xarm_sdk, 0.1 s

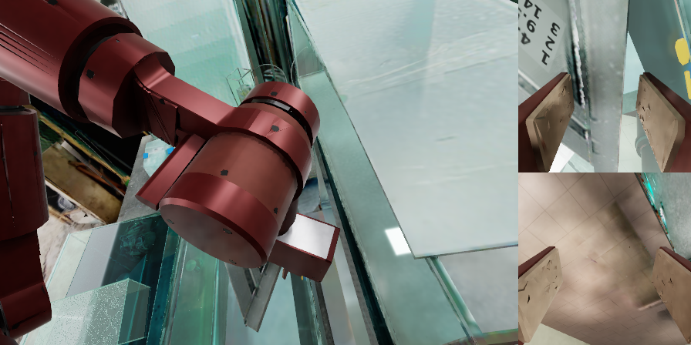R 349 -348 487, 5 -22 -97, 100 0 6, 54. L 389 178 292, -10 20 -97, 11 -97 -21, 36. Base. Head 34 54. Camera 311 36 678, 45 50 -74, 49 -83 -26
right.set_servo_cartesian([348.9, -347.7, 486.8, 176.7, 12.6, 89.1])
right.set_gripper_position(615)
left.set_servo_cartesian([389.1, 177.7, 292.5, -167.8, 4.6, 7.3])
left.set_gripper_position(410)
base.move(0.0, 0.0, 0.0)
head.move(34.3, 54.4)

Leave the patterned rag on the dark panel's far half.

right.set_servo_cartesian([348.7, -347.8, 486.9, 176.7, 12.7, 89.2])
right.set_gripper_position(614)
left.set_servo_cartesian([387.9, 181.5, 295.3, -167.2, 4.8, 7.4])
left.set_gripper_position(473)
base.move(-0.1, 0.0, 0.0)
